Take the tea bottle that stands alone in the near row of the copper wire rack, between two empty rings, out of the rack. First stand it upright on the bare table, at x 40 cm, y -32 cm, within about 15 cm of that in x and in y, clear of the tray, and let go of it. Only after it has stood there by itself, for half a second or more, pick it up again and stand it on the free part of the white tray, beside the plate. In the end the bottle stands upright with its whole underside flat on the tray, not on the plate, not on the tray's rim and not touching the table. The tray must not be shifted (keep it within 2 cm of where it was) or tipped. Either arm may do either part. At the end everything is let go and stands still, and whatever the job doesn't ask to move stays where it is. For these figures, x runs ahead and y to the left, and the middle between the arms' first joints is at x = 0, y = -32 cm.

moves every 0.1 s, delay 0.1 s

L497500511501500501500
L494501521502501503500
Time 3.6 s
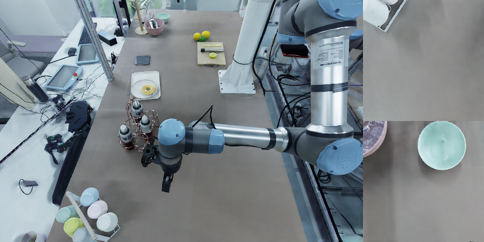C555 R492700750501600508508492599087 L487691311491599488518513597087

L487501543503502506495
L482502562505502508495
L477502580506503511492
L474502593507503512490
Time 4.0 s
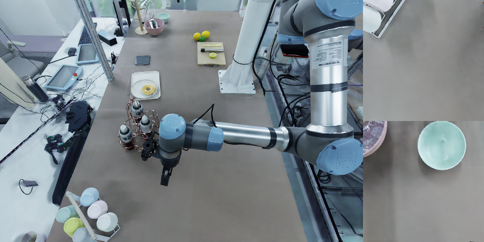C555 R492700750501600508508492599087 L484691322486599491519512598086

L472502601508504513490
L471502605508504513493
L471502607509504514490
L470502608509504514493
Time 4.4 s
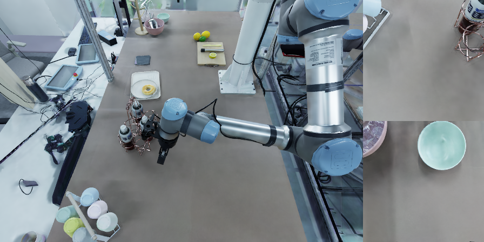C555 R492700750501600508508492599087 L477692345475597497521508598077

L470502609509504514491
L470502609509504514493
L471502605508504514491
L472501600508504513494
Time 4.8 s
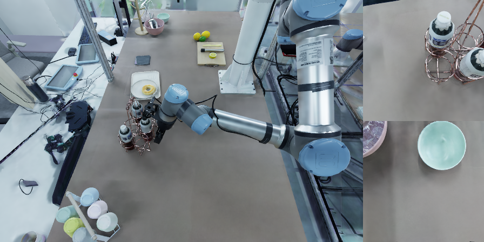C555 R492700750501600508508492599087 L470693371464593505523504597070

L477501583507503511494
L482500568506502509500
L488500546504502506500
L493499529503501504500
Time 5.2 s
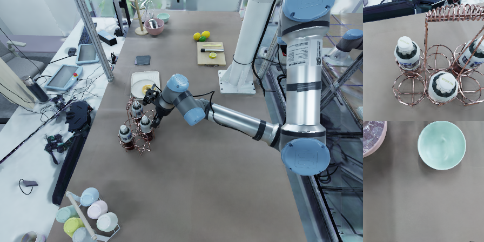C555 R492700750501600508508492599087 L464694390456589511525501597065

L496499517
L498499509
L499499505
L499499503
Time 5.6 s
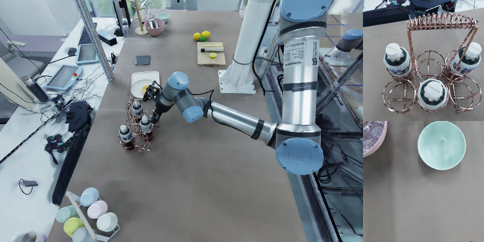C555 R492700750501600508508492599087 L463694393455588512525500597064

L499499502
hold
hold
hold
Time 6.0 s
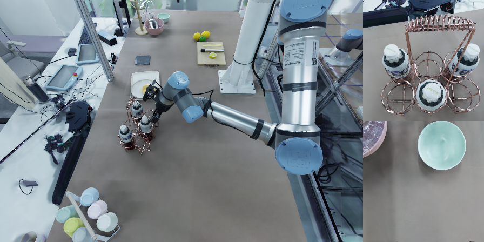C555 R492700750501600508508492599087 L463693394454588512526500597064

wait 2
L494506502
L488512504
L479521507500500500495
L472528510500500500495
L468532512500500500493
L465535513
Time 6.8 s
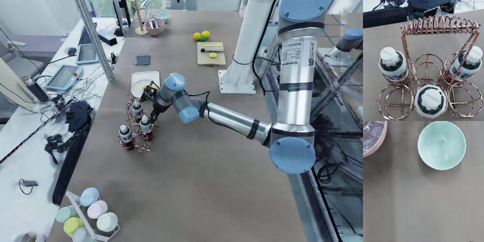C555 R492700750501600508508492599087 L458698396454588512526500597062

L468532512500500499493
L471529510
L480521507499500500491
L487514504499500500493
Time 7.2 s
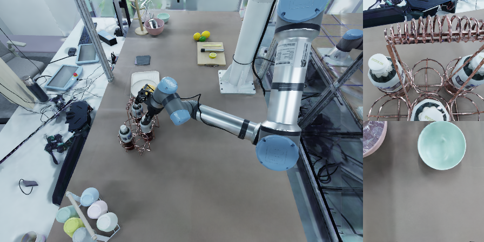C555 R492700750501600508508492599087 L450705399455588513526500597057

L493508502500500500485
L497504501500500500486
L499502500500500500460
L500501500500500500460
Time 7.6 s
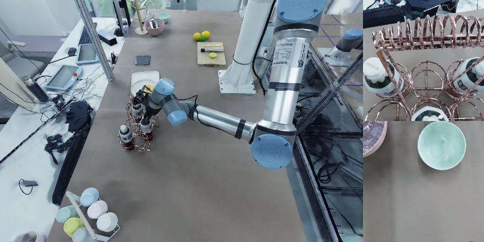C555 R492700750501600508508492599087 L449707399455588512526500597047

L500500500500500500460
L500500500500500500460
L500500500500500500465
L500500500500500500469
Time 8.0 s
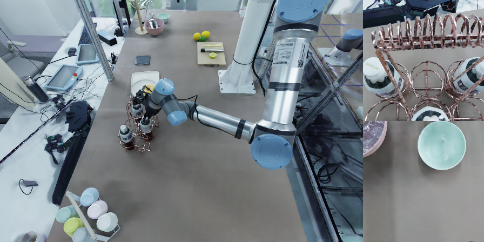C555 R492700750501600508508492599087 L449707399455588512526500597031

L500500500500500500469
L500489500500500500469
L500479500
L501459500
L501441499
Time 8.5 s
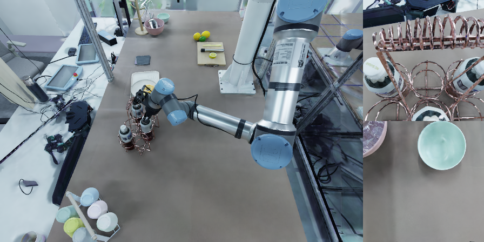C555 R492700750501600508508492599087 L449706399455588512526500597031

L501427499
L501418499
L503415504
L506414509
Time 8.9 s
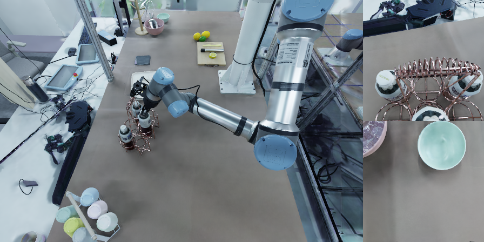C555 R492700750501600508508492599087 L449688399455588512526500597031

L516428531
L525442552
L534462572
L541478586
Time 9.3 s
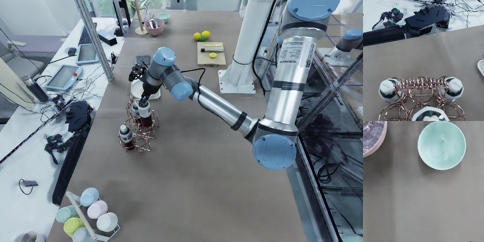C555 R492700750501600508508492599087 L453671407455588512526500597031

L544491595
L545499599500499500490
L544506601
L543511602500498499490
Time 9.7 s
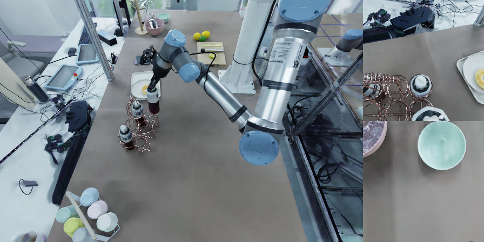C555 R492700750501600508508492599087 L463670430455588512526500597031

L542515602500497499490
L541519602500497498490
L540521602500497498490
L540522603500497499490
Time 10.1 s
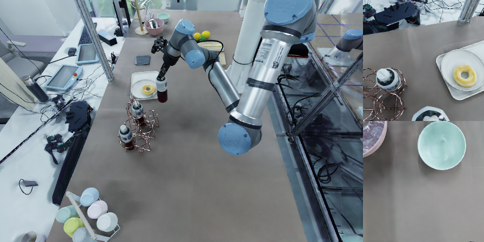C555 R492700750501600508508492599087 L472674455456589511523500597031

L540522603500497499490
L540522603500497499490
L539523602499497499490
L539524602499497498490
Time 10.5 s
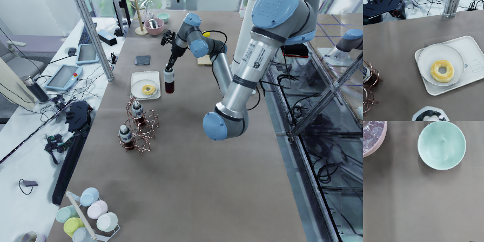C555 R492700750501600508508492599087 L482680480457590510521500598031

L539525602499497498490
L539525602500497498490
L536531595500497499490
L533536588500497499490
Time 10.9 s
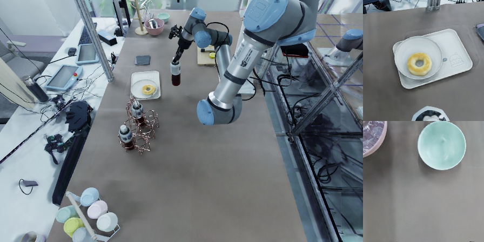C555 R492700750501600508508492599087 L491686504458590508518500598031

L527543570
L521549554
L514548535
L508546521
